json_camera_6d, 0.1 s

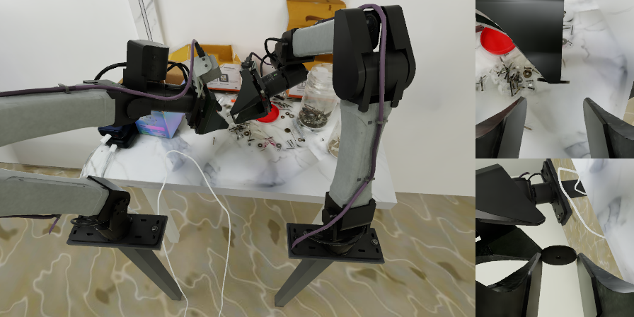R -2 -113 627, -90 42 12, 30 42 86, 34. L -40 -106 601, 87 -2 48, 31 79 -53, 55. Camera 571, 2 -62 -78
{"right": {"position": [-0.002, -0.113, 0.627], "rotation": [-0.307, -0.807, 0.505, 0.304, 0.420, 0.855], "gripper": 0.034}, "left": {"position": [-0.040, -0.106, 0.601], "rotation": [0.372, -0.612, -0.698, 0.311, 0.791, -0.527], "gripper": 0.055}}

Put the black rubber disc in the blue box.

{"right": {"position": [-0.002, -0.113, 0.628], "rotation": [-0.308, -0.807, 0.504, 0.304, 0.418, 0.856], "gripper": 0.029}, "left": {"position": [-0.039, -0.108, 0.601], "rotation": [0.363, -0.604, -0.709, 0.318, 0.796, -0.515], "gripper": 0.056}}
